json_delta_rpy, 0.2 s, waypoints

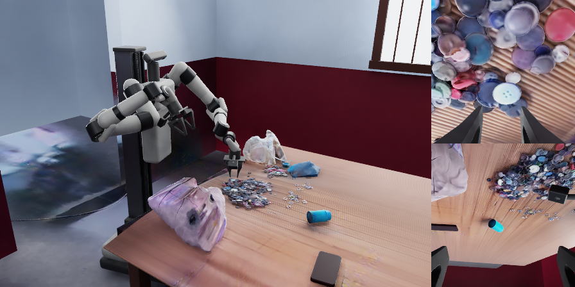R 279 -248 310, 56 0 -83, -2 100 -2, 89. L 419 -33 27, -1 -3 -100, -98 -22 1, 31. Camera 909 -1657 811, -32 88 -34, 94 34 0

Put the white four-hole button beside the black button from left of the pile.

{"left": {"position": {"x": -0.8, "y": -2.9, "z": -4.0}, "rotation": {"roll": -1.0, "pitch": 0.5, "yaw": 1.5}}}
